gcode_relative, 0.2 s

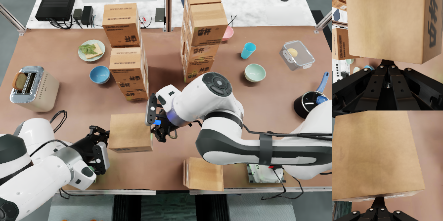R 60 70 393, -9 48 -87, 99 -3 -12, 0. L 50 242 401, 61 -28 -74, -78 -3 -62, 1. Camera -96 15 1025, 36 1 -93, 0 -100 -1

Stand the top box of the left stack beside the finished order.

T1 G91 G1 X-11.7 Y0.5 Z-16.4 A-1.4 B0.2 C0.6 S0.0
T2 G91 G1 X-10.7 Y-4.2 Z-16.6 A0.2 B0.2 C0.1 S0.0
